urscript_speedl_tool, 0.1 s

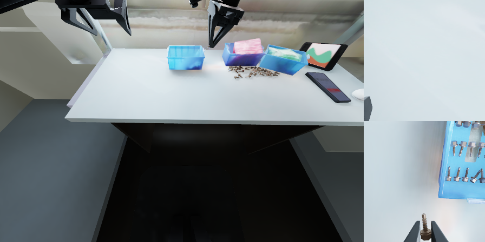R 102 165 397, -18 98 -3, -10 1 99, 9. L -206 124 377, -1 88 47, 100 1 0, 99. Base. Camera 273, 0 87 50, 100 0 0

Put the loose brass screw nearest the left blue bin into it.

speedl(in_tool([0.128, 0.061, -0.011, -0.05, 0.00, 0.13]), a=5) # right
rq_move(255) # right
speedl(in_tool([0.000, 0.000, 0.000, 0.00, 0.00, 0.00]), a=5) # left
rq_move(3) # left
set_base([0.000, 0.000, 0.00])
